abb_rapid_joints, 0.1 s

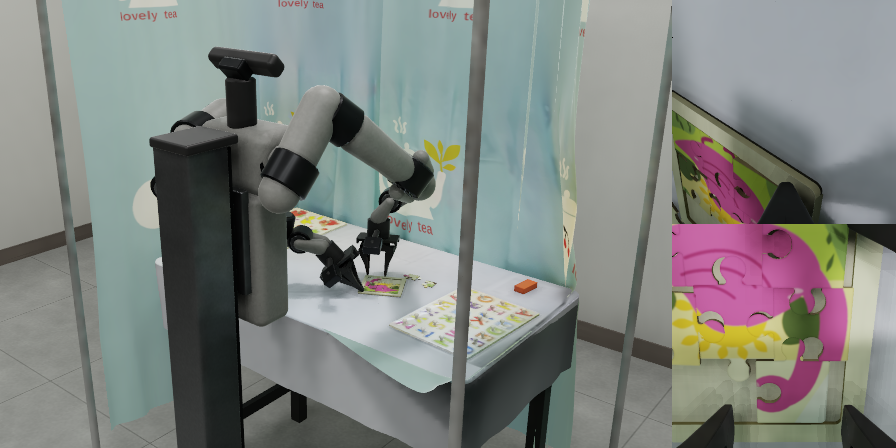R joints -50 13 -60 -67 -66 -73 -57, 407 -23 27, -10 -5 -99, -47 88 1, 41. L joints -9 51 -60 -127 -71 5 -36, 326 -35 13, 37 -55 -74, -40 63 -67, 0. Camera -1057 -1129 822, 72 61 -34, 65 -76 0
T_ROB_R: MoveAbsJ [-49.7,13.5,-59.9,-67.3,-65.7,-73.2,-57.1], vmax, fine, tool0;
T_ROB_R: g_MoveTo 41.3;
T_ROB_L: MoveAbsJ [-8.7,51.1,-60.4,-126.8,-71.0,4.6,-36.3], vmax, fine, tool0;
T_ROB_L: g_MoveTo 0.0;

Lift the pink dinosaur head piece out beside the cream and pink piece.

T_ROB_R: MoveAbsJ [-48.9,13.7,-59.6,-67.8,-66.5,-72.5,-56.7], vmax, fine, tool0;
T_ROB_R: g_MoveTo 41.7;
T_ROB_L: MoveAbsJ [-8.2,51.8,-61.0,-125.8,-70.7,4.3,-37.2], vmax, fine, tool0;
